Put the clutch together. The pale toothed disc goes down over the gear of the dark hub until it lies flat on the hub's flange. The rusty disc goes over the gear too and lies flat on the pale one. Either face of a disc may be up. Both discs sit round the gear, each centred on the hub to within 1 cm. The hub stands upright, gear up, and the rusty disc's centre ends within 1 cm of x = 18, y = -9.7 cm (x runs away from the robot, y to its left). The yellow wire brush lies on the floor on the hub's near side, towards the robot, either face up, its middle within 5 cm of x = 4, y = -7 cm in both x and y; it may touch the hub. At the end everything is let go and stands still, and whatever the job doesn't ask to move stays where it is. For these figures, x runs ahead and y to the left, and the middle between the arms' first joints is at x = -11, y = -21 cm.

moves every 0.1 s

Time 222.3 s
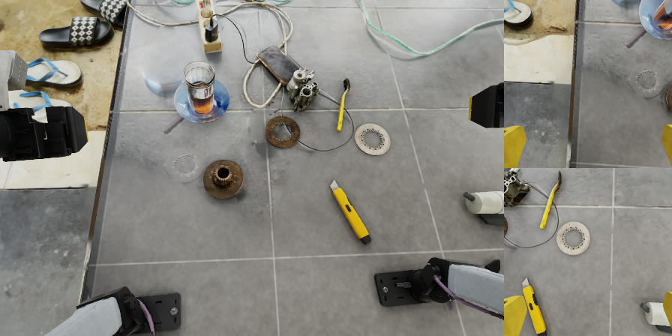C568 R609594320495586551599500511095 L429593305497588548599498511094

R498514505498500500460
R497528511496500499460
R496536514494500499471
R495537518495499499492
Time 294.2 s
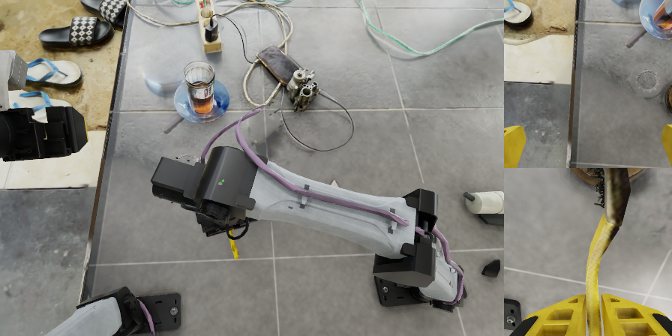C568 R494643281497600502596503529010 L429593305496588548599498511094

R482525481502495499491
R487533485502494500491
R491536493502495500491
R492527498503496502491
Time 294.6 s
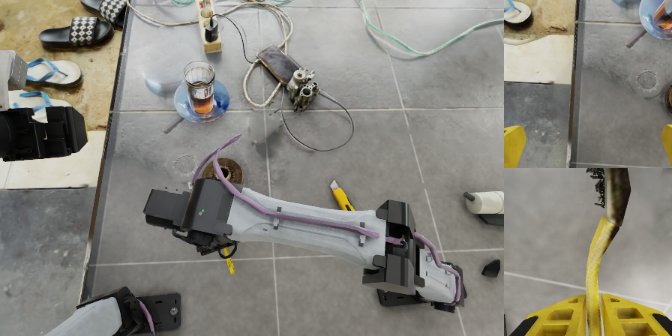C568 R493654275501600501594499533010 L429593305496588548599498511094

R489519501503496504491
R490518501503496504491
R492517500503496503491
R493515500503496503491
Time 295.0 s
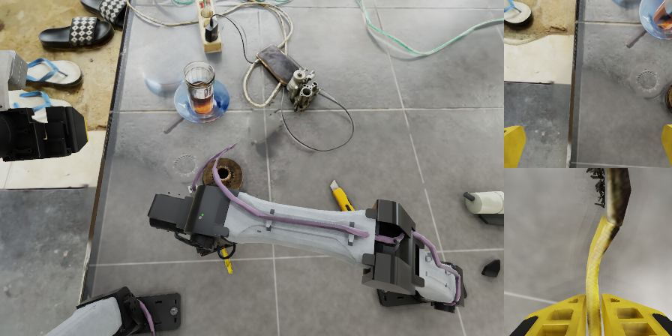C568 R491662275499600502594500534010 L429593305496588548599498511094

R493512500503496503491
R494510499503496502491
R495508499503496502491
R496508499502497501491
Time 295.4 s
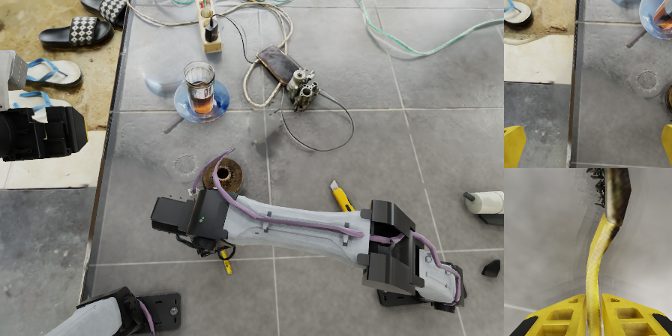C568 R490665275498600502594501534010 L429593305496588548599498511094

R497509499502497500491
R497509499502497500491
R498508499502497500491
R500506499502497500491
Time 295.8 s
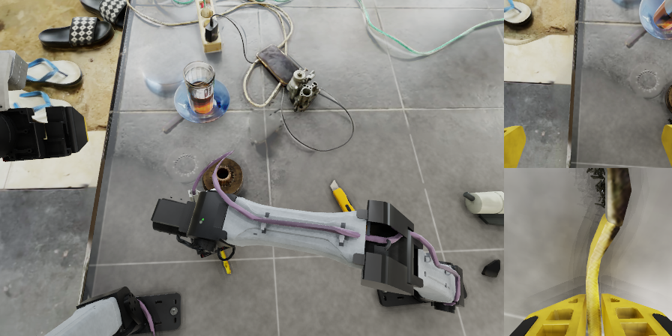C568 R490667275497600502594502535010 L429593305496588548599498511094

R500503499502497500491
R499501499502497500491
R498499499502497500491
R499499499502497500491
R499499499502497500491
R498499499502497500491
R499499499502497500491
R499499499502497500491
R499499499502497500491
R499499499502497500491
R499499499502497500491
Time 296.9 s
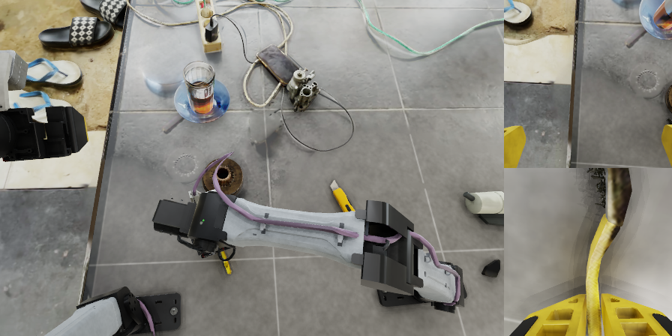C568 R490668275497600502594502535010 L429593305496588548599498511094

R499499499502497499491
hold
hold
R498499502
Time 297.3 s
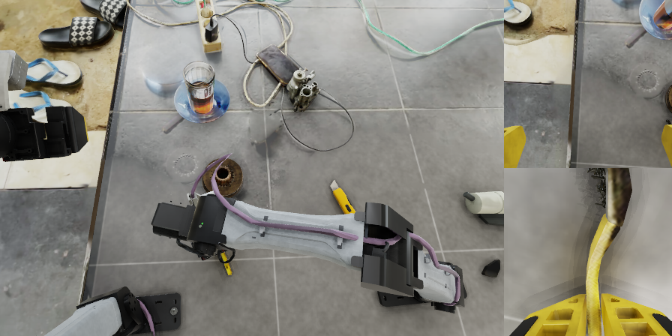C568 R490668274497600503593501537010 L429593305496588548599498511094

R498498502
R498498502
R500498501
hold
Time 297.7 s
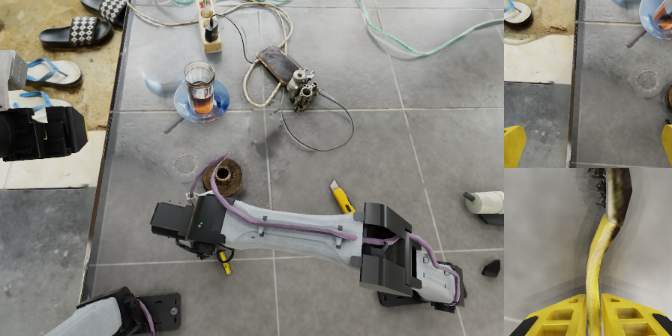C568 R489668274497600504593501538010 L429593305496588548599498511094

hold
hold
R501499500500500500540
R501499500500500500540
R501499500500500500540
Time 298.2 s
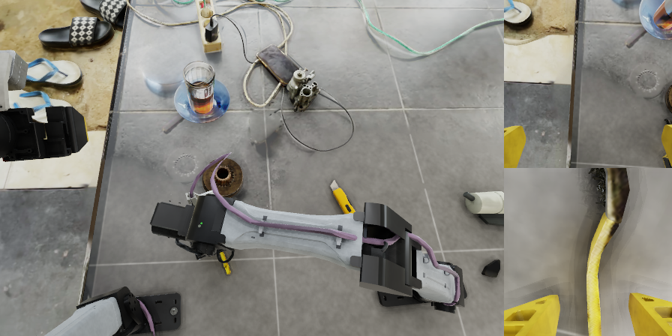C568 R489668274497600504593501538051 L429593305496588548599498511094

R501499500500500500513
R501499500500500500507
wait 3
R501489500
R501479500
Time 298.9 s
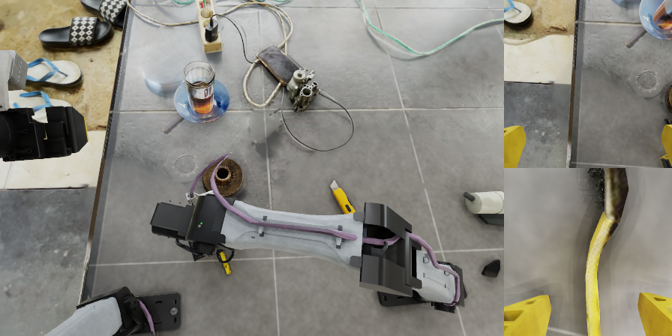C568 R490668274498600504593501538060 L429593305496588548599498511094

R506465502500502500500
R511453504500504501500
R524454507500506501500
R534454509500508502500
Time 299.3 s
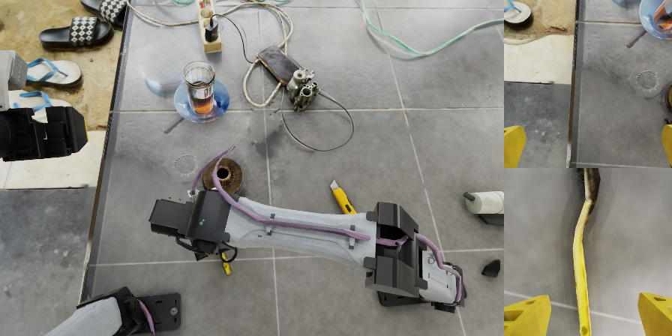C568 R493660274500600503593499537060 L429593305496588548599498511094

R537459511500509503500
R540467513500510503500
R539474512500510503500
R536479511500509503500
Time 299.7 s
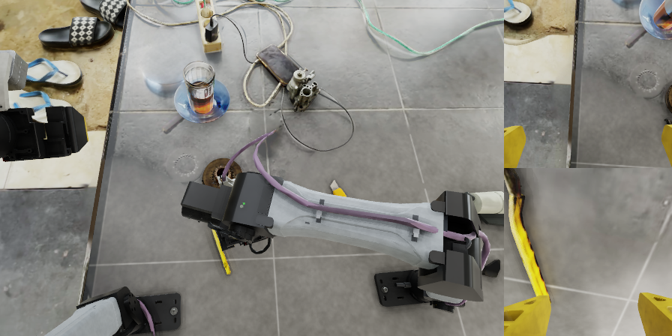C568 R508652277501600503595498530060 L429593305496588548599498511094

R533478511501509504500
R533477512501509505500
R533477512501509505500
R535477512501509505500
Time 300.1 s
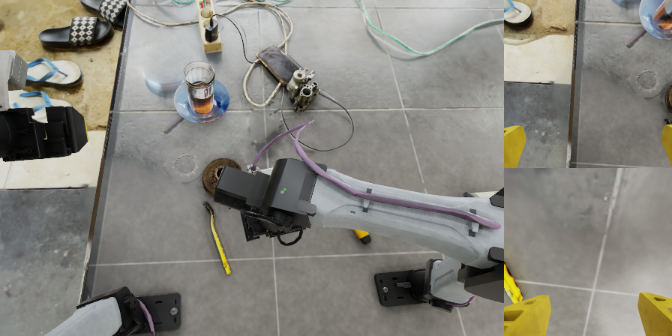C568 R518648280501600503597498523060 L429593305496588548599498511094

R534478512501509505500
R533481510501508504500
R522485507500506504500
R519487505500505503500
